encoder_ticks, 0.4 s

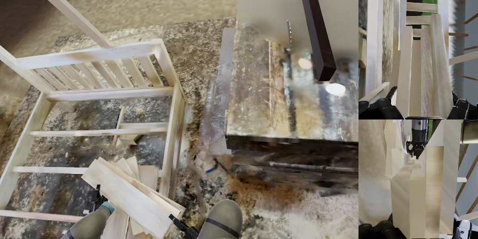R joints 146 22 58 -82 104 -95, 346 331 -455, 74 67 4, -9 5 99, 74. L joints 133 32 26 -67 142 -98, 591 762 -451, 98 -15 10, -9 4 99, 74. Camera 13 11 861, 58 13 -80, -10 -97 -23
3705,2300,2708,1113,3230,963,74,3565,2411,2349,1286,3659,936,74

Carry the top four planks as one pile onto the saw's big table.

3705,2291,2717,1107,3230,965,35,3564,2399,2364,1282,3659,941,34
